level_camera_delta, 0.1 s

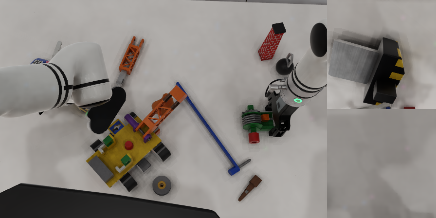R 247 737 275, 0 100 0, 2 0 -100, 53. L -271 715 322, -50 81 29, -50 0 -87, 25. Camera 756, 0 93 38, 100 0 0

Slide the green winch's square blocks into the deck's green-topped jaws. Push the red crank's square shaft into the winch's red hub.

R498502499500501500477 L501503499499501499477
